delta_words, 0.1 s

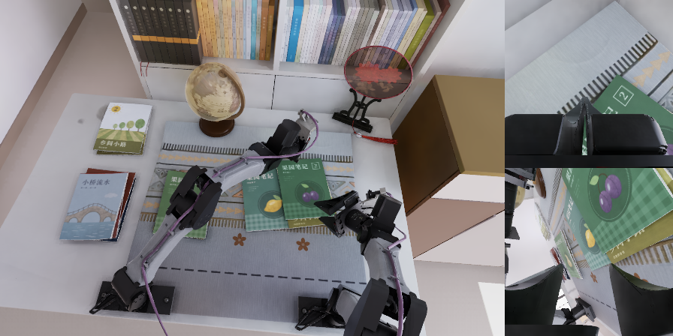R 226 864 355, -44 56 71, 37 83 -43, 60. L 187 896 602, 63 49 60, 70 -2 -72, 0. Camera 966, 2 87 50, 100 -2 0

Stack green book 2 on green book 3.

R left 17 down 31 near 3 tipnear 2 tipleft 5 open 1 L right 0
